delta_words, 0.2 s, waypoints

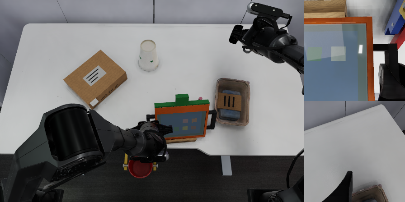R 317 611 459, 35 77 53, 88 -9 -46, 91. L -20 774 233, -4 87 50, -100 0 -7, 11. Camera 857, -1 92 39, 100 1 0

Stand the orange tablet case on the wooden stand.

R open 1 L down 5 away 5 tipaway 1 ccw 1 tipright 1 close 11
